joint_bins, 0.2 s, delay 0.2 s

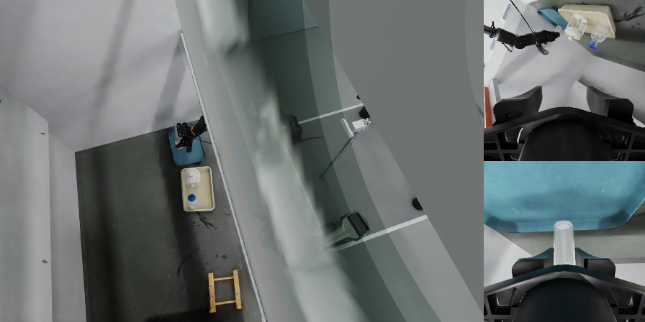R joints -6 130 -116 1 32 0, 623 -374 82, 77 -9 -64, 12 99 1, 26. L joints 8 98 -83 -82 67 66, 428 148 248, 48 -86 -20, 72 51 -47, 66. Camera 522 328 1325, -13 -37 -92, -94 33 0

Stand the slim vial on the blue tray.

128 129 131 127 125 129 63 128 128 128 128 128 128 195
